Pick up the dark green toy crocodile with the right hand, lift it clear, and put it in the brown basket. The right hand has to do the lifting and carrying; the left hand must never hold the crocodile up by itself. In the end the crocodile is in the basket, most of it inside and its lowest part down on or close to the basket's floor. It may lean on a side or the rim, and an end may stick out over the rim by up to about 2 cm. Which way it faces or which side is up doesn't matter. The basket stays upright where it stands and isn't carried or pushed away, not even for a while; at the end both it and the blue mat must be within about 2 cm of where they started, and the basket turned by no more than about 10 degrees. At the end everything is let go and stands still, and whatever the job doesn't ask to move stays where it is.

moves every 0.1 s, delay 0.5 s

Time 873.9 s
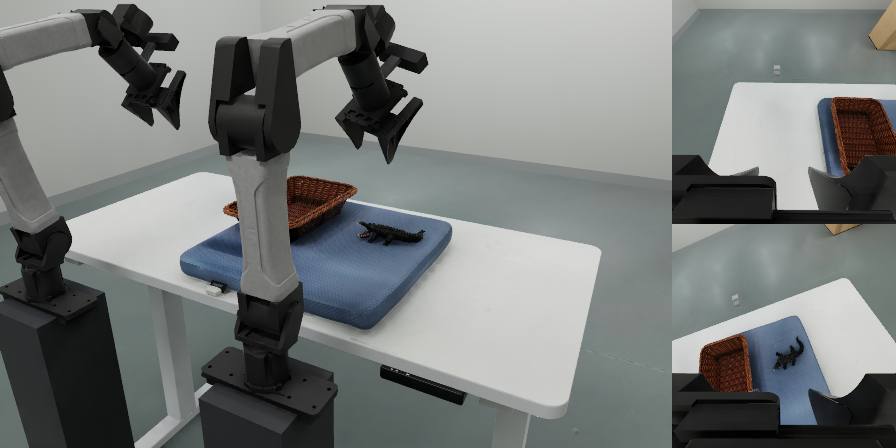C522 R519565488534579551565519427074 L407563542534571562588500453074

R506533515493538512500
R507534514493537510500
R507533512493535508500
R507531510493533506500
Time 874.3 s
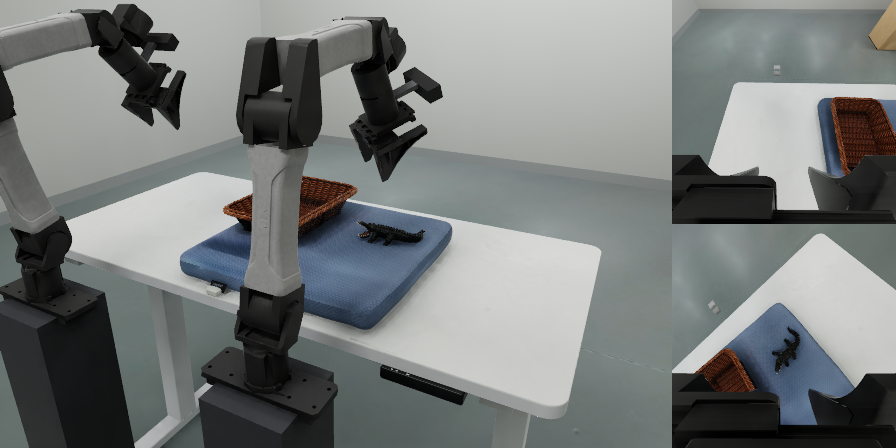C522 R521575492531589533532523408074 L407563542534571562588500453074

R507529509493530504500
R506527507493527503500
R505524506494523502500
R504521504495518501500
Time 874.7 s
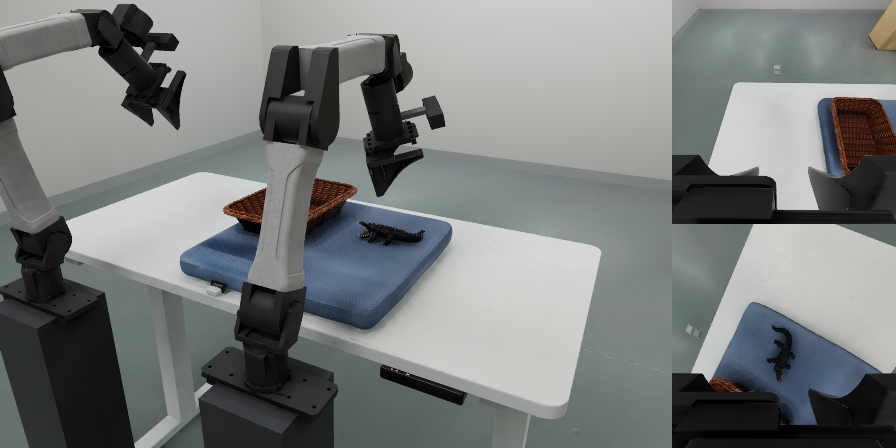C522 R522584496527595515496517402074 L407563542534571562588500453074

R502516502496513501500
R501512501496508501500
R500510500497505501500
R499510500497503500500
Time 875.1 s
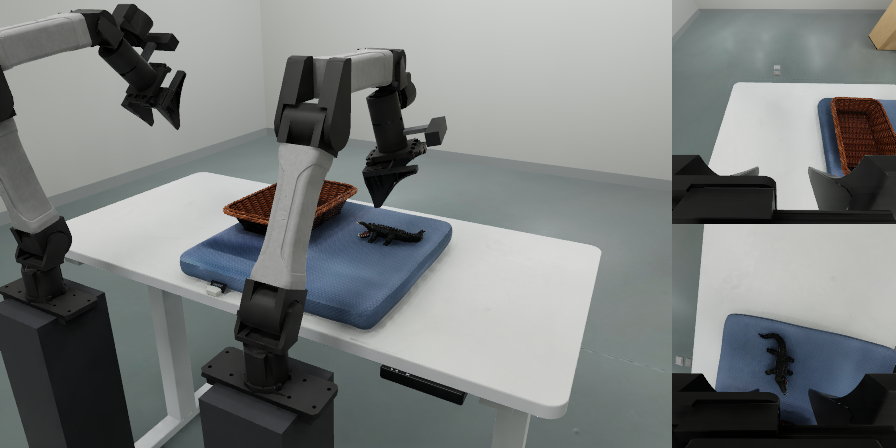C522 R524591498525597502468510406074 L407563542534571562588500453074

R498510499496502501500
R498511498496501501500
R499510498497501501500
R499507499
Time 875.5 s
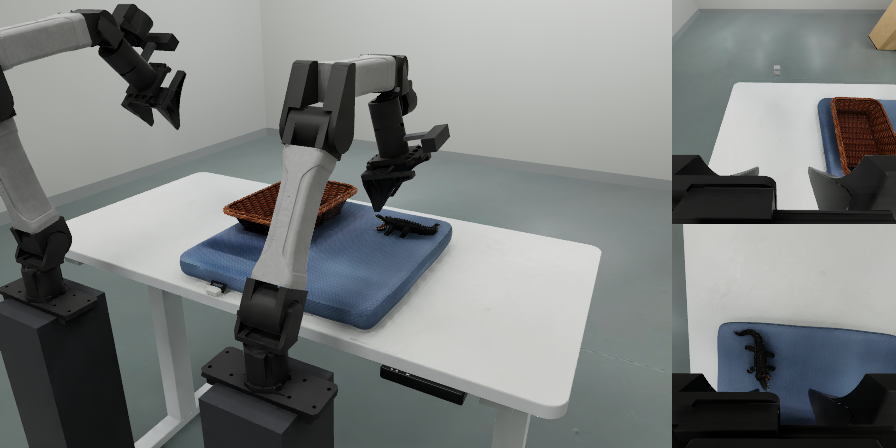C522 R525593499525597497457509410074 L407563542534571562588500453074

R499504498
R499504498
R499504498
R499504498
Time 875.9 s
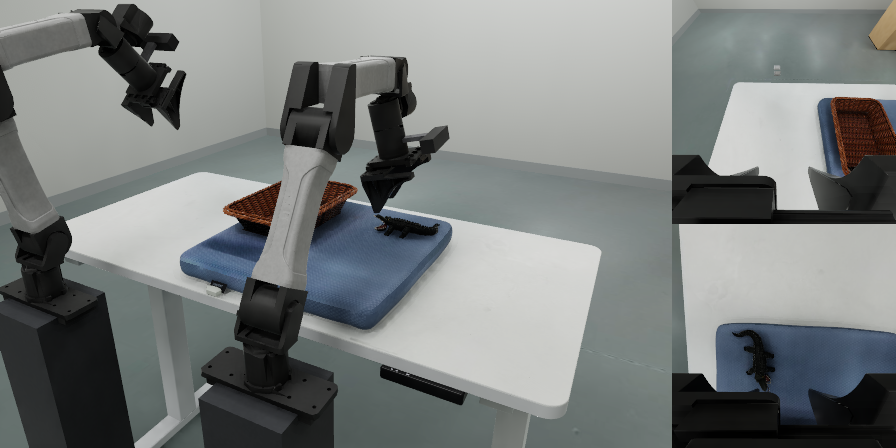C522 R525594499524597496455507411074 L407563542534571562588500453074

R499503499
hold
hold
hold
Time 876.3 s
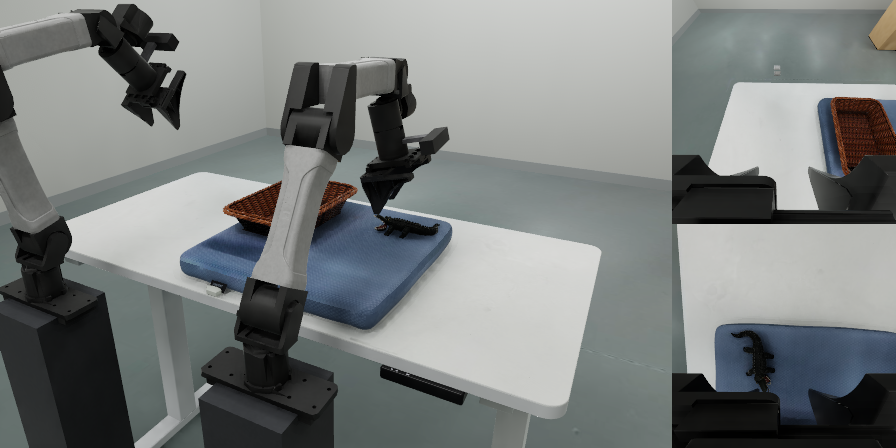C522 R525595499525597495455507411074 L407563542534571562588500453074

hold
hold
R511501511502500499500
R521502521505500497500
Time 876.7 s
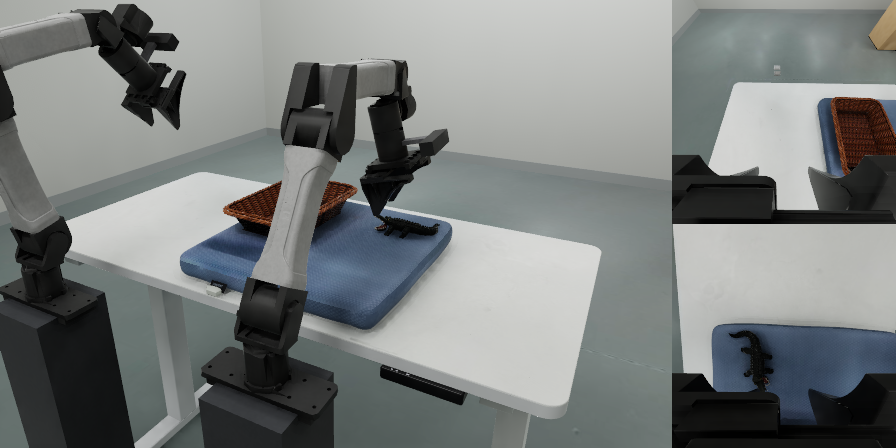C522 R525596498524597494455506411074 L407563542534571562588500453074

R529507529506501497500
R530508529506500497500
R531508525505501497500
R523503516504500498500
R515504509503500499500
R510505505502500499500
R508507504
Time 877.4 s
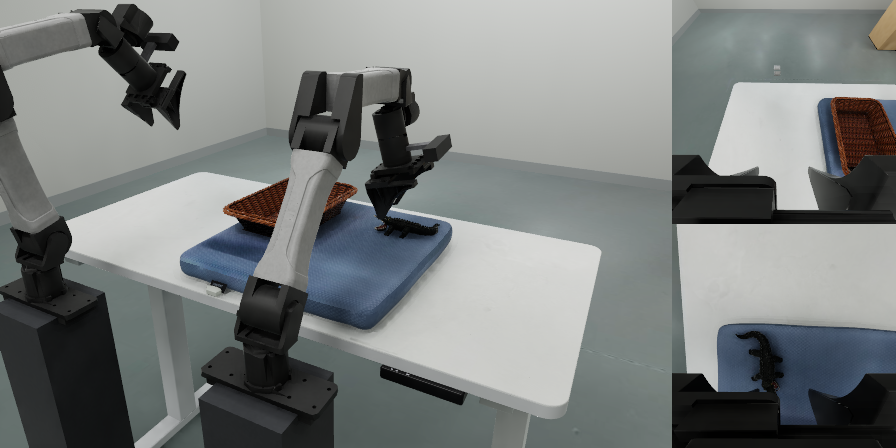C522 R529600505525597496455508411074 L407563542534571562588500453074

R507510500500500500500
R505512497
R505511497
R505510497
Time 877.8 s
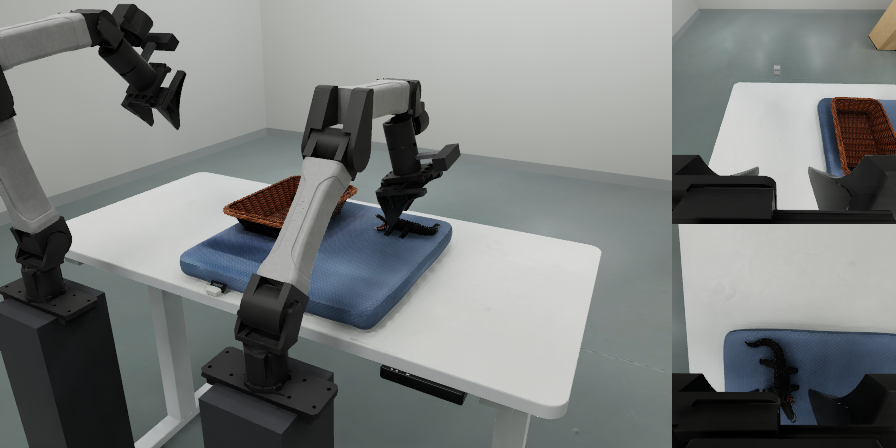C522 R534605510526597497454509412074 L407563542534571562588500453074

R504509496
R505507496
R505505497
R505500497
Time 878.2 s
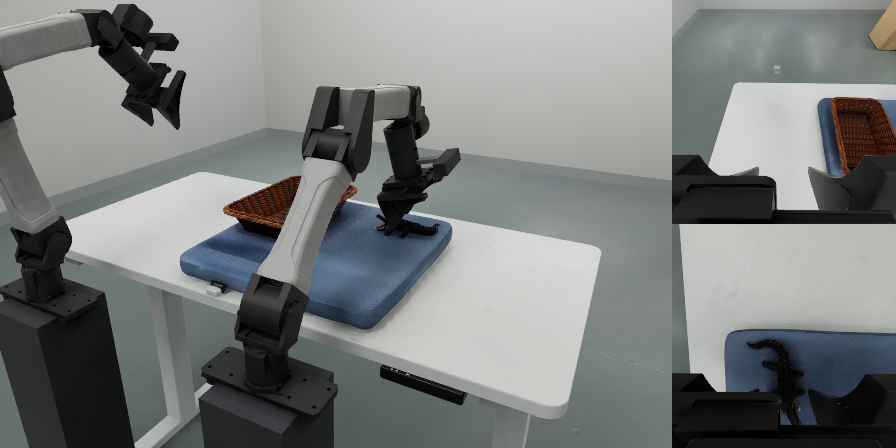C522 R535608511526596498454510412074 L407563542534571562588500453074

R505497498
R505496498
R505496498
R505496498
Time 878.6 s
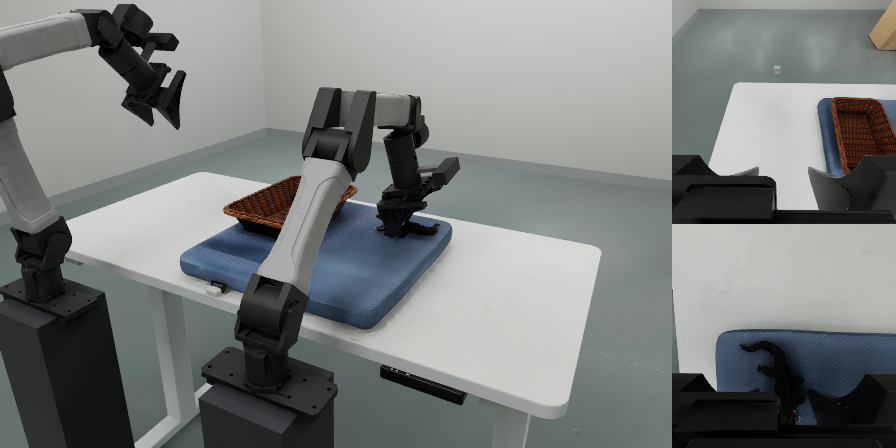C522 R534613511526597497454509412074 L407563542534571562588500453074

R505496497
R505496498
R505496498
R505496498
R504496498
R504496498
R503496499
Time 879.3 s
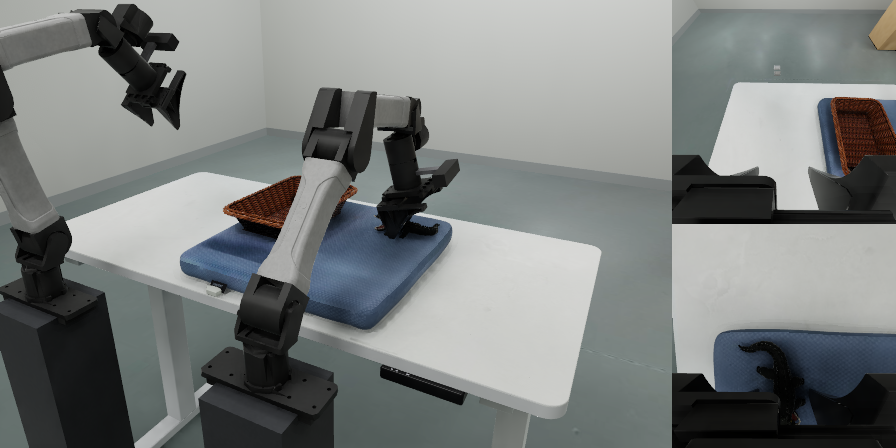C522 R534613511525597497454509412074 L407563542534571562588500453074

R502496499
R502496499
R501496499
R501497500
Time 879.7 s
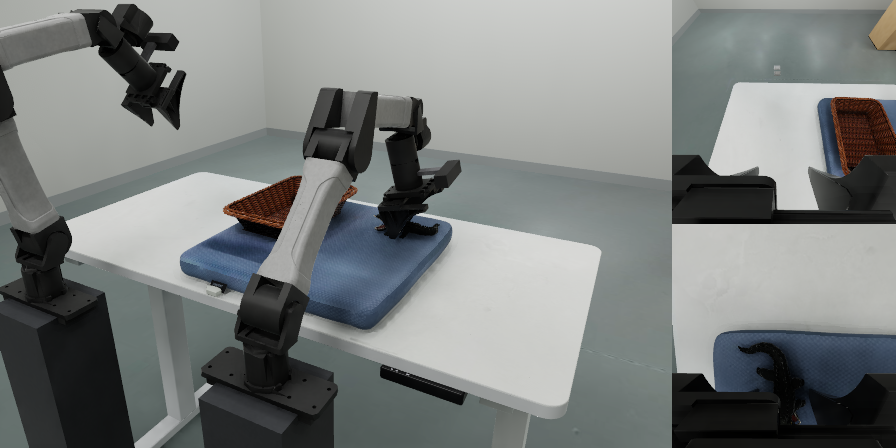C522 R535613511525597497454509412074 L407563542534571562588500453074

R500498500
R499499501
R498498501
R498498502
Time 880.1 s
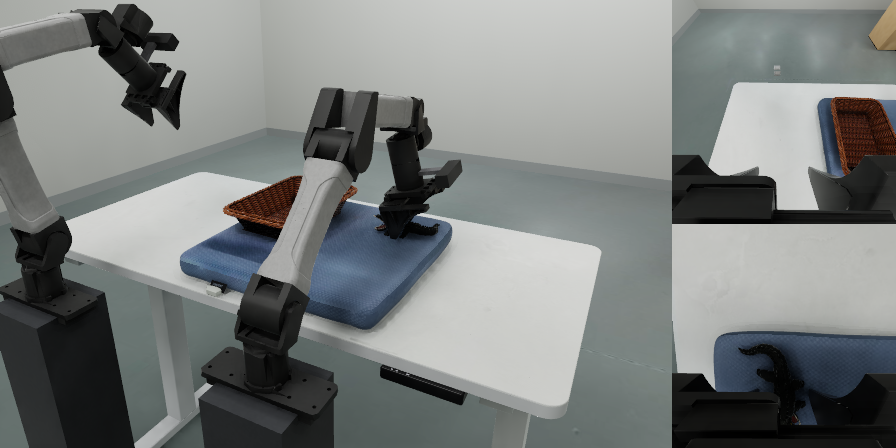C522 R536613510525597497454509412074 L407563542534571562588500453074

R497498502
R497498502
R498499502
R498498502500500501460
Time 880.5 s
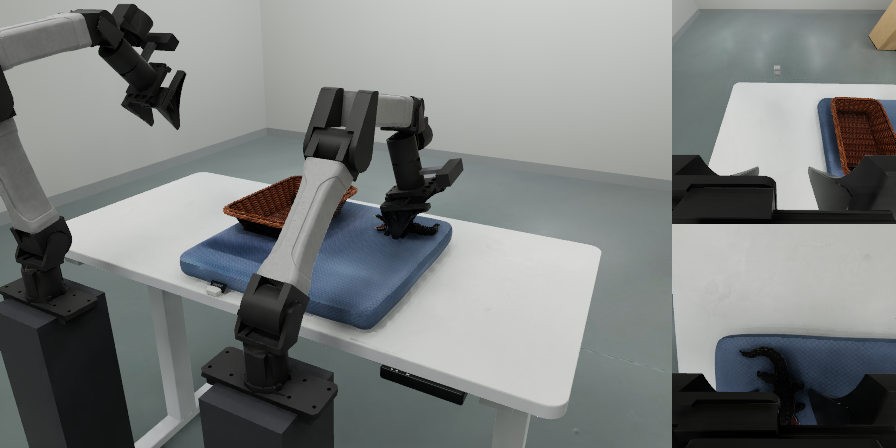C522 R536613510526596496454509412074 L407563542534571562588500453074

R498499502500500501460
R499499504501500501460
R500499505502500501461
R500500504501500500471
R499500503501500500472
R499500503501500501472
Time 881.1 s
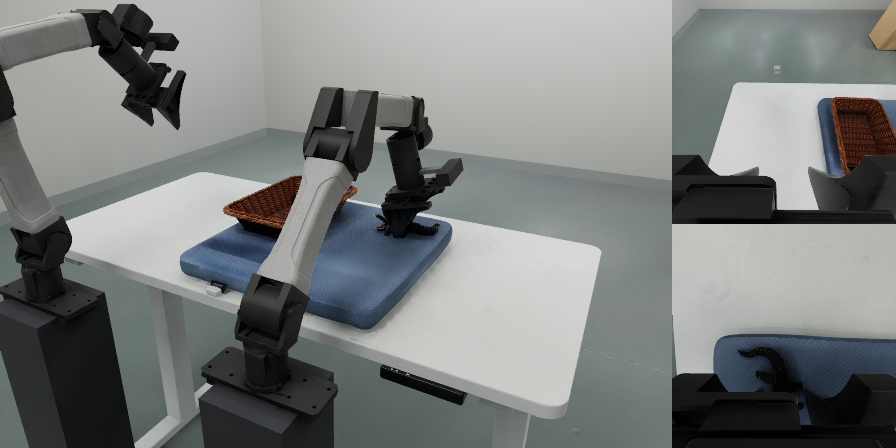C522 R536613509526596496454508411050 L407563542534571562588500453074

R499501503501500501472
R499501502
R499503500
R499503500
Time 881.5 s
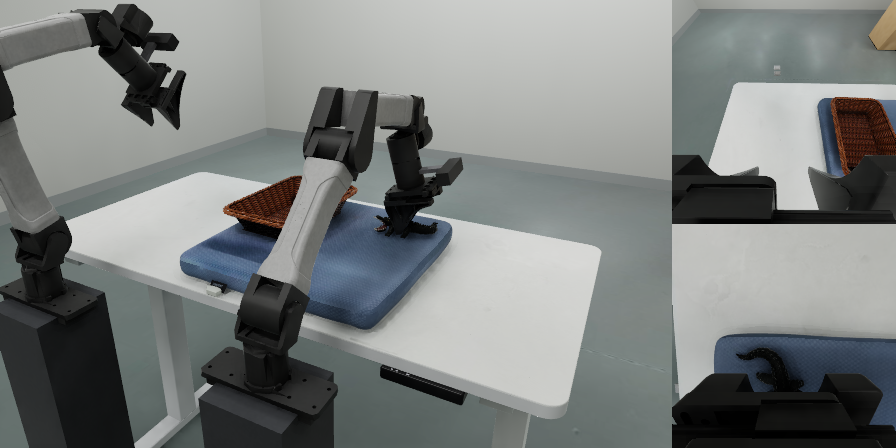C522 R536612509526596496454509411029 L407563542534571562588500453074

R499503500
R500503499
R500503499
R500503499
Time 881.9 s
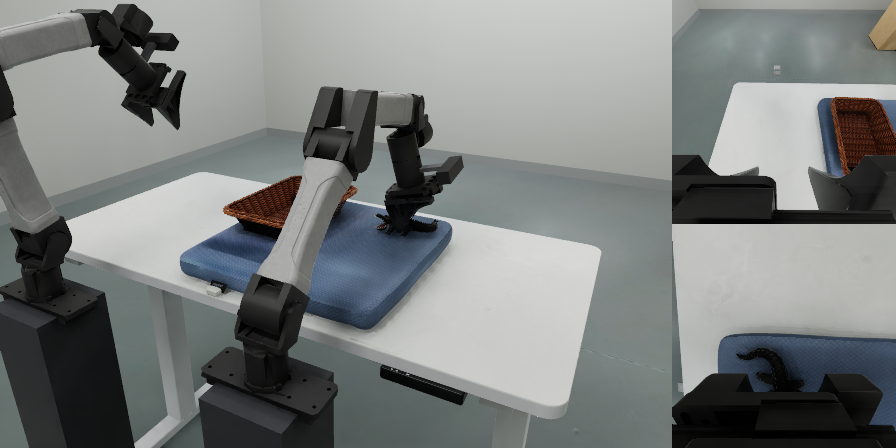C522 R536612510526596497454510412029 L407563542534571562588500453074

R500503499
R500503499
R500503499
R500503499
R500503499
R500503499
R498491499
R496479500500500499490
R487462504503494497490
R478449510507488496490
R460444512508481496490
R445435516510475495490
R457443512510480495490
R461454508508483496490
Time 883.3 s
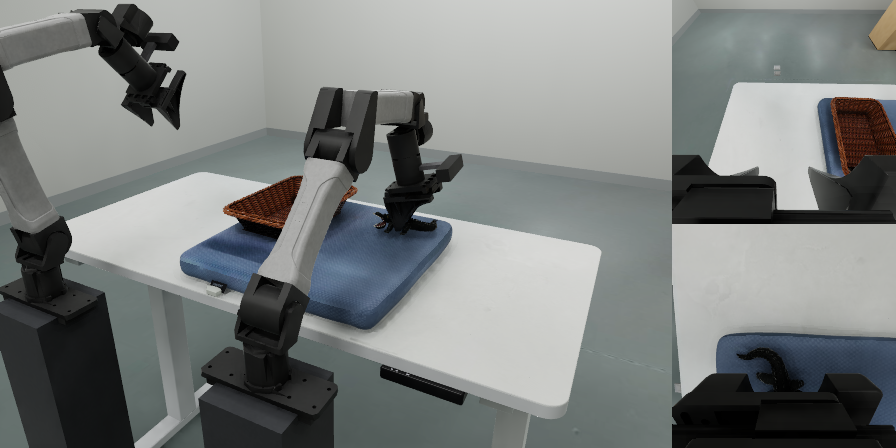C522 R536610509525597496454508412029 L407563542534571562588500453074

R464467506505485497490
R462474505503485497490
R468476503503487498490
R463477504503486498490
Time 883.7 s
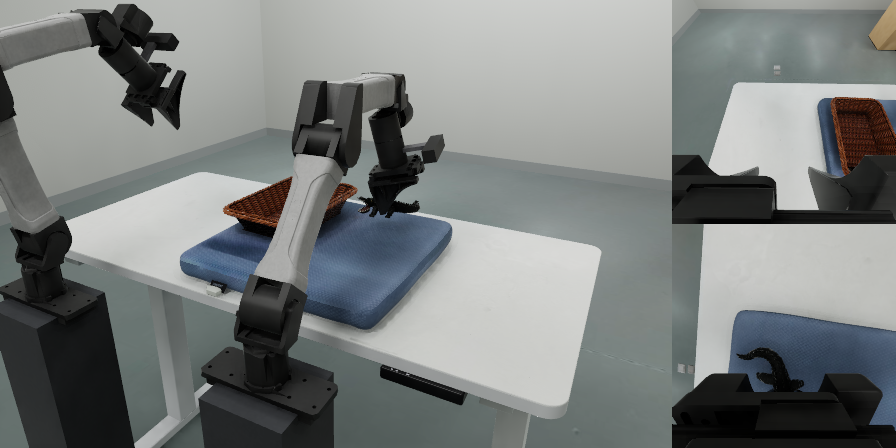C522 R525600514527596504469513406029 L407563542534571562588500453074

R461478504504485498490
R458478504504484498490
R465479502504487498490
R464486502502486499490
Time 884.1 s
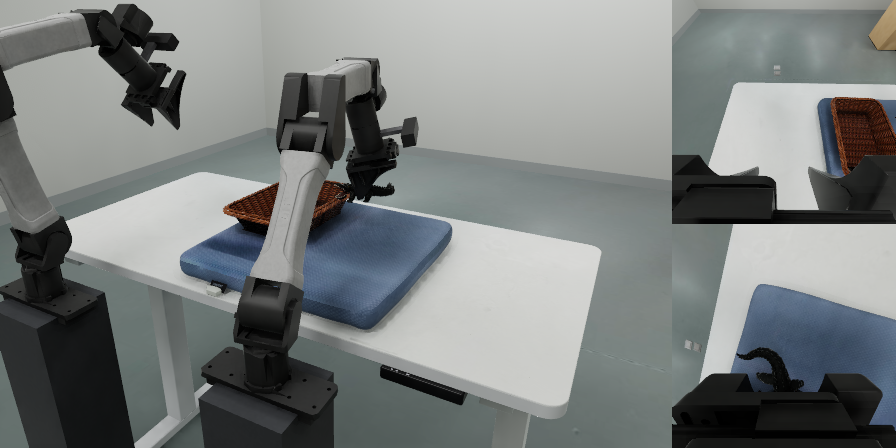C522 R513595518527596511483516403029 L407563542534571562588500453074

R464494503501486499490
R461499504501484499490
R468500502500487499490
R470509499497486499490
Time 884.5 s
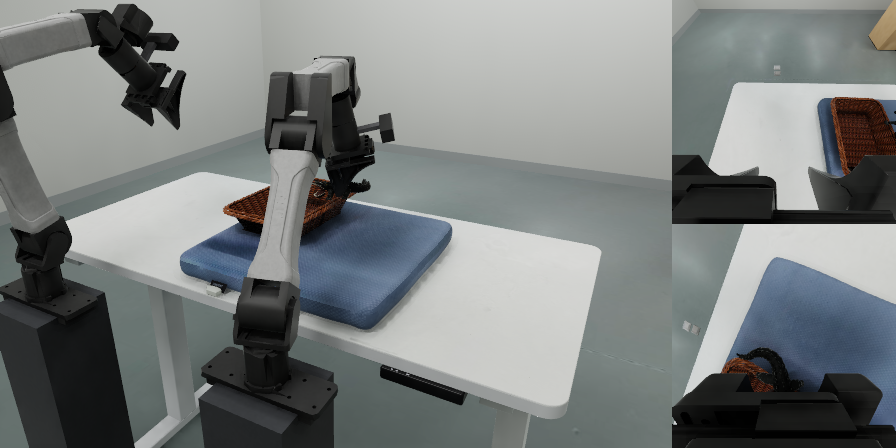C522 R501594521525596515497516401029 L407563542534571562588500453074

R475515500497487499490
R477521500496487499490
R484519497495490499490
R487520496494493499490
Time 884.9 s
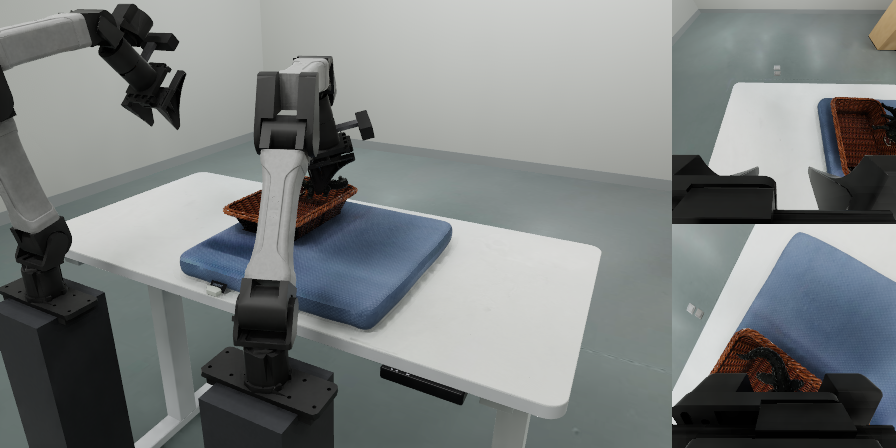C522 R490595524524595519510517402029 L407563542534571562588500453074

R491520497495495500490
R492520497496496500490
R492519496495496500490
R492516495495496500490
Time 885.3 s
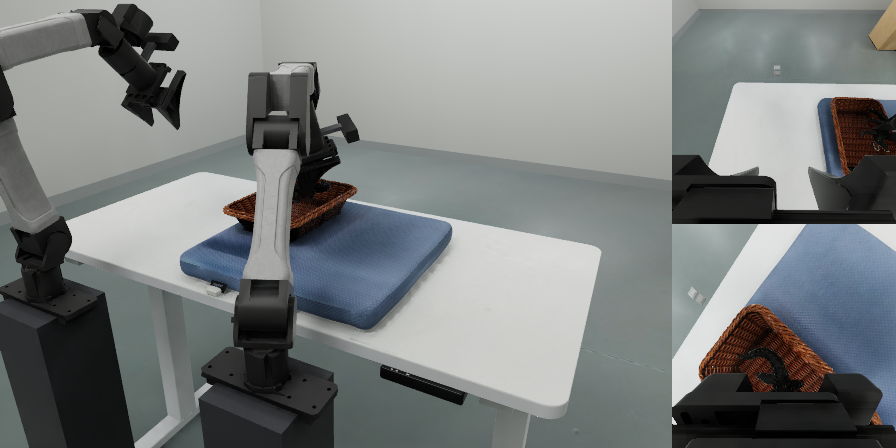C522 R483598525522595521521517404029 L407563542534571562588500453074

R493514496496497500490
R494513496497497500490
R495513496497497500490
R494514495496497500490
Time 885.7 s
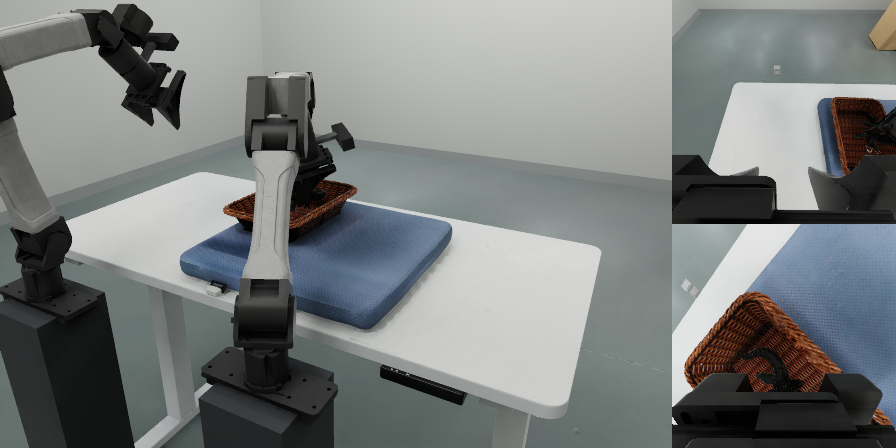C522 R481603526521596519524514404029 L407563542534571562588500453074

R495511495497498500490
R495509496497498500490
R495506496497498499490
R495504496498497499490
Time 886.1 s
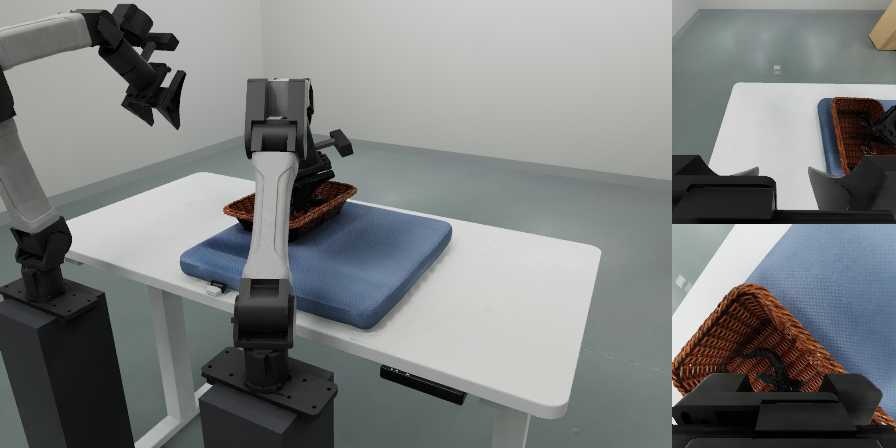C522 R480606526521596518525512404029 L407563542534571562588500453074

R495503496498497500490
R496502496
R497502496
R498502496
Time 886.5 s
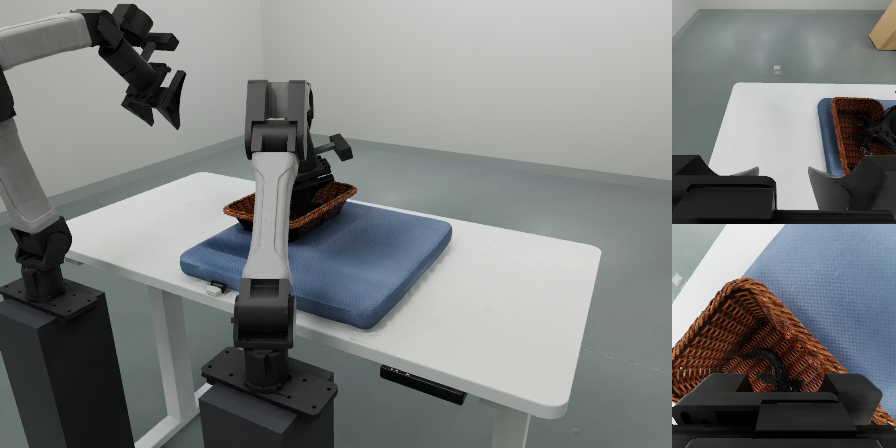C522 R480608526521596516525511404029 L407563542534571562588500453074

R499502497
R499501498
hold
hold
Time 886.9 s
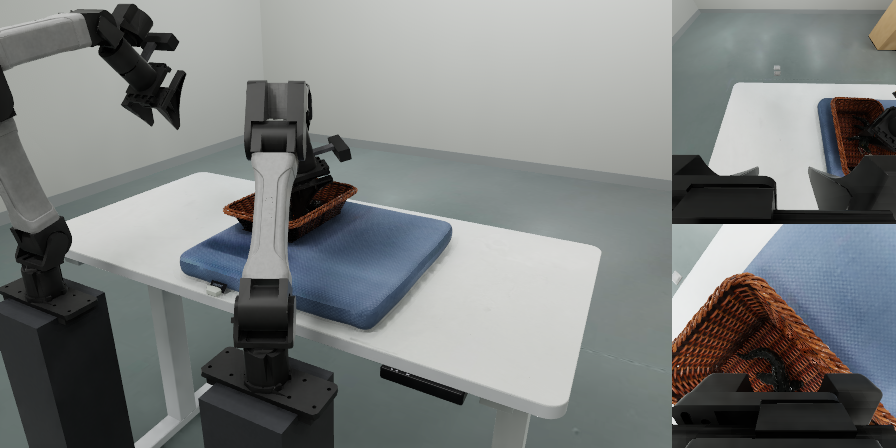C522 R479609526521596516526511404029 L407563542534571562588500453074

R500499499500501500528
R500499499500501500528
R500496499500501500526
R500495499500500500506
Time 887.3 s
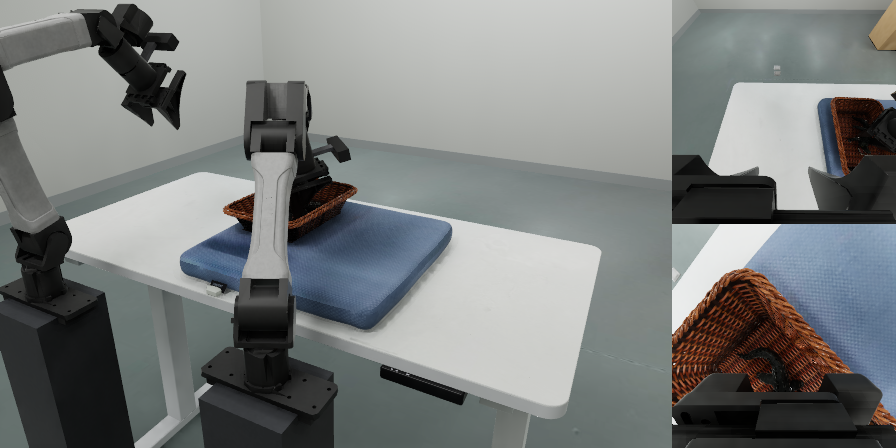C522 R478609525521597516527510404029 L407563542534571562588500453074

R500485501
R500475503
R500456502507501500500
R500443501511501499500
R500441492511500499500
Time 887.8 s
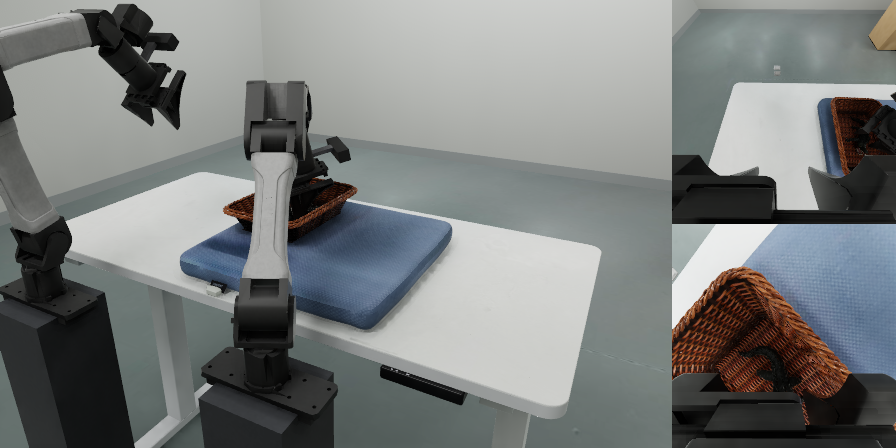C522 R478610524521597514527508404057 L407563542534571562588500453074

R501432490514500499500
R501437491515500500500
R501449491512501500500
R501469494508501500500
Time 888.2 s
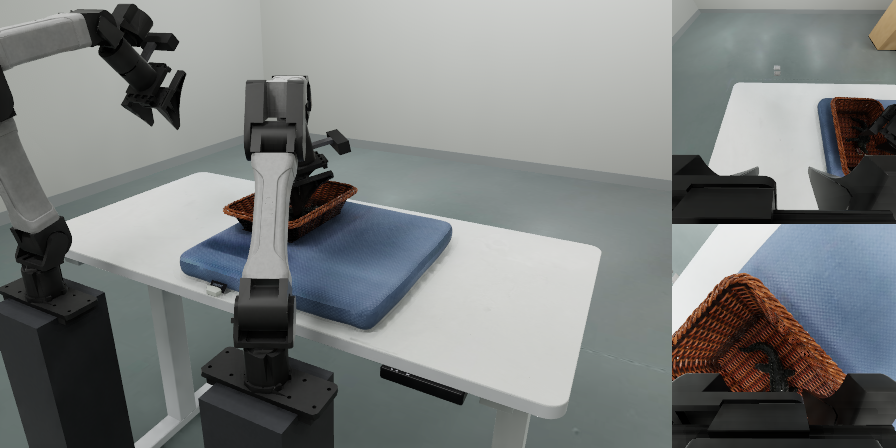C522 R478605521521597511527505404056 L407563542534571562588500453074

R502485496504501500500
R502491498
R502489499503501500500
R502488500504501500500
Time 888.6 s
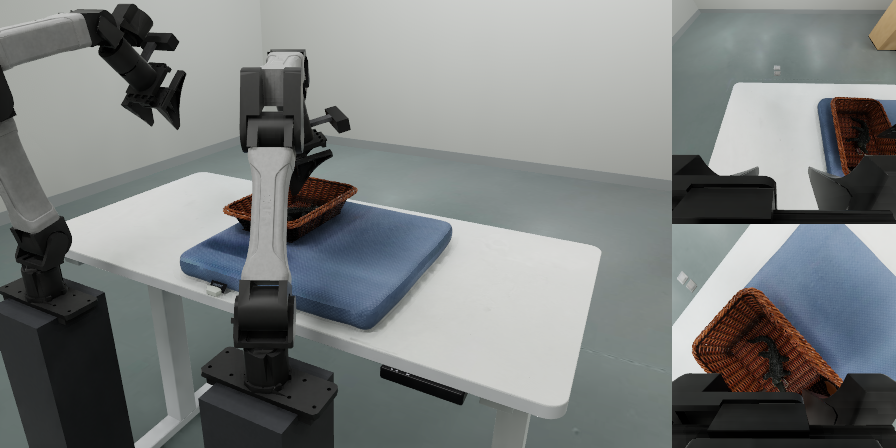C522 R478590518521596519528513405056 L407563542534571562588500453074

R502488500504501500500
R501488500504501500500
R501489500504500500500
R501493501
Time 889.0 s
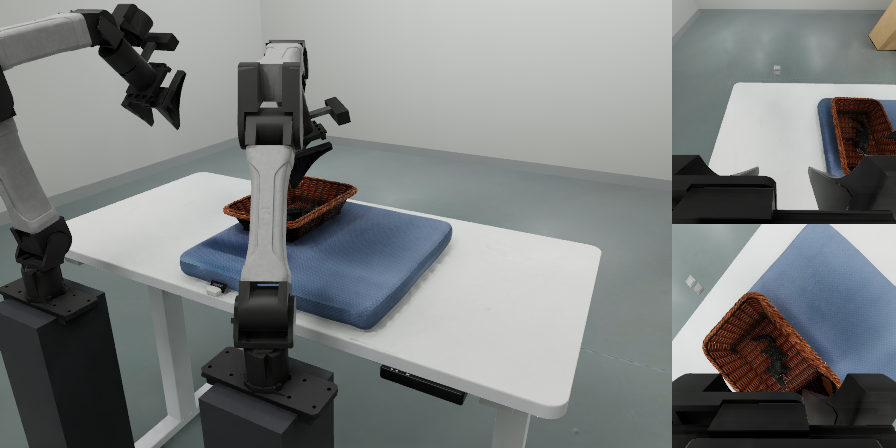C522 R478587516521596520528514405056 L407563542534571562588500453074

R500498501
R500502501
R500502501
hold
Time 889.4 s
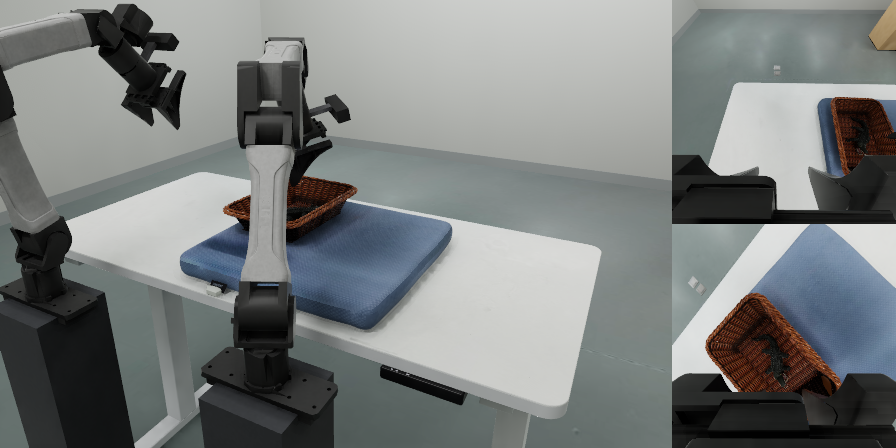C522 R478585516521595522528516405056 L407563542534571562588500453074

hold
hold
hold
hold
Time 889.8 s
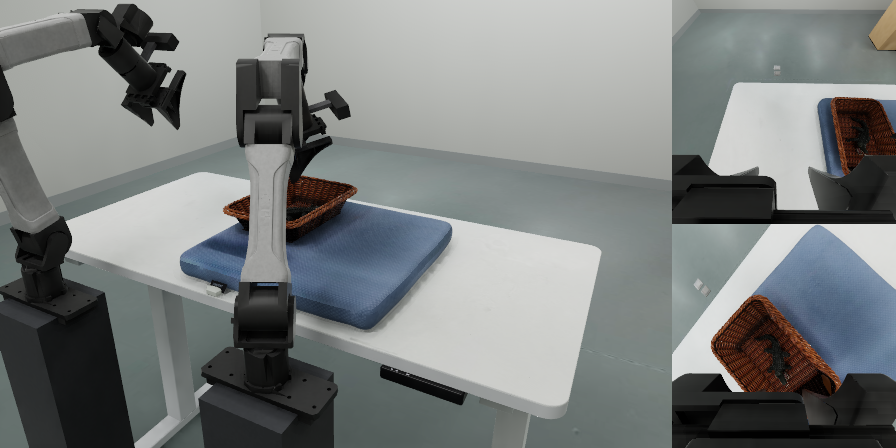C522 R478584516521595524528518406056 L407563542534571562588500453074

hold
hold
hold
hold
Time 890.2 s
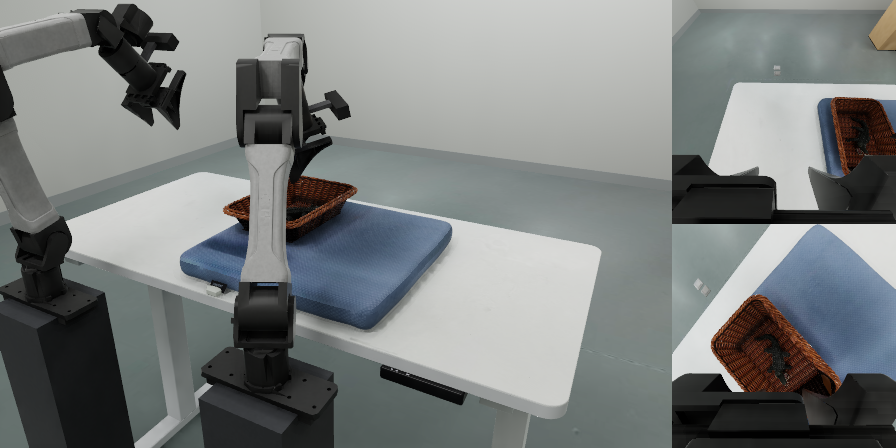C522 R478584516521595524528518406056 L407563542534571562588500453074

hold
hold
hold
hold
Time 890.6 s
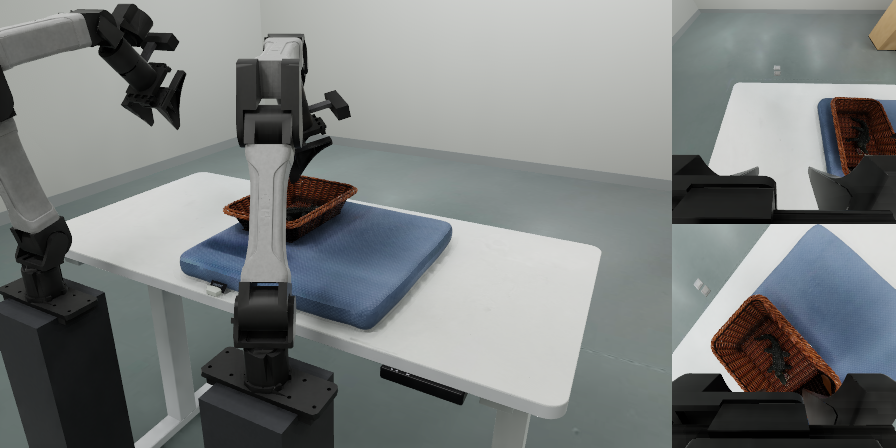C522 R478584516521595524528518406056 L407563542534571562588500453074

done
